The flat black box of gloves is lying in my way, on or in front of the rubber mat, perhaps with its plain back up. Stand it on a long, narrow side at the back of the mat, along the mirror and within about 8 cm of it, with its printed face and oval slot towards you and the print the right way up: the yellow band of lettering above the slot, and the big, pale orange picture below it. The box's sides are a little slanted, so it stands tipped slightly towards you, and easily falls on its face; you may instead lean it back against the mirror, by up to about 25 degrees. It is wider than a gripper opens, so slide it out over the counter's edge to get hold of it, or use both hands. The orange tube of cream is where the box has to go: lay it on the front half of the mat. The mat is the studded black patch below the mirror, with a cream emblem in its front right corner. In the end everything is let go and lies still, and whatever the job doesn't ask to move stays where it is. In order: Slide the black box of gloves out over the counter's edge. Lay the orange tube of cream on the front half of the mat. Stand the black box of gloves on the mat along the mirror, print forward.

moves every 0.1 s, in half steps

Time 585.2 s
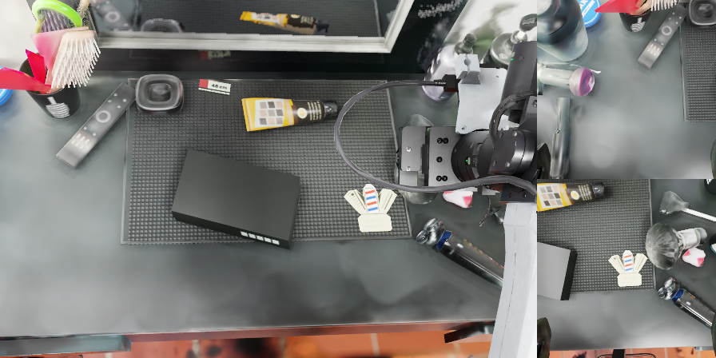C567 R557643320498590544600501503098 L418639316497587550600501504098

L522514505496502500500
L543528511492504499500
L563540518488504501500
L565542522490502501500
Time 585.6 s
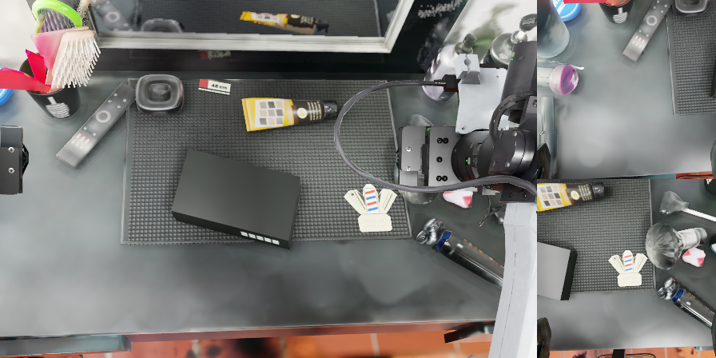C567 R557643320498590544600501503098 L427644318500589545600501499098

L562546524488500503500
L541534517492496503500
L543532519492496503500
L551534520494496504500
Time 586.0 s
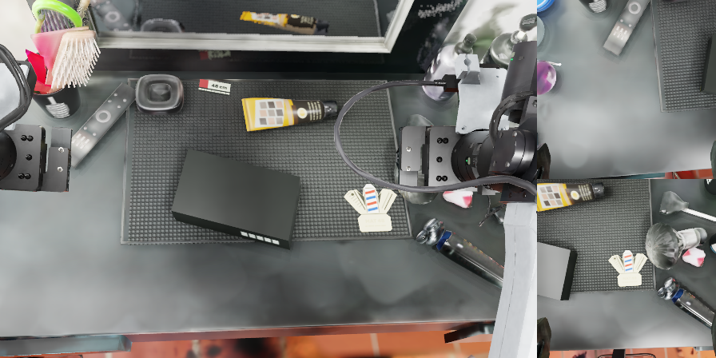C567 R557643320498590544600501503098 L436651320500592539600502496098

L562542524490500501500
L545534517492498501500
L545534519492498501500
L555534520494500504500
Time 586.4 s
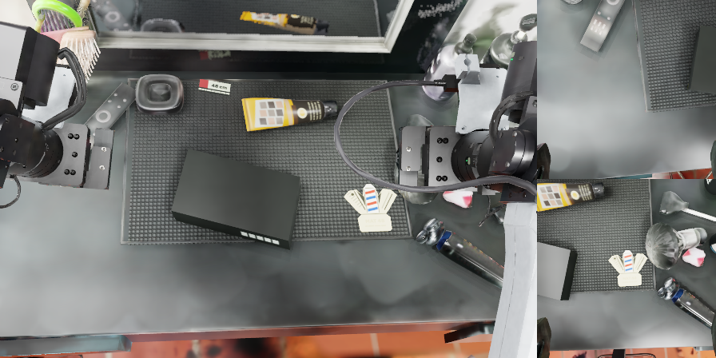C567 R557643320498590544600501503098 L446658323501595532600502493098

L566542525492502503500
L549536519492500501500
L547534519492498501500
L555534522494500502500
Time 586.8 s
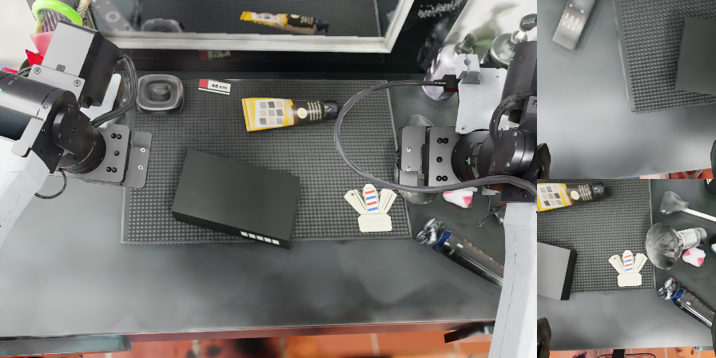C567 R557643320498590544600501503098 L455665325500597525600502491098

L570538527492502501500
L555526524
L556518528498500500500
L562514532500502498500
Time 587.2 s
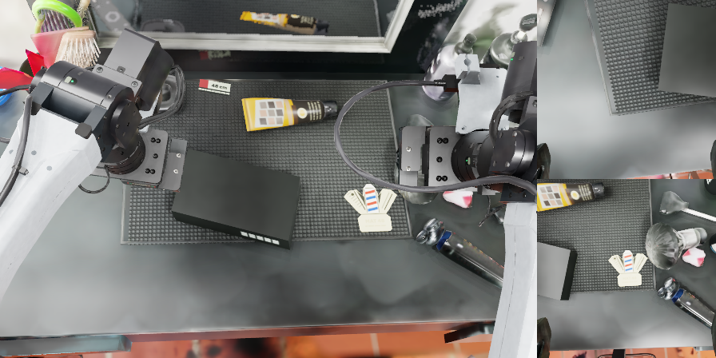C567 R557643320498590544600501503098 L464673327499599517599503488098

L576522535498504498500
L560518530
L562516530500502496500
L568516533498502496500
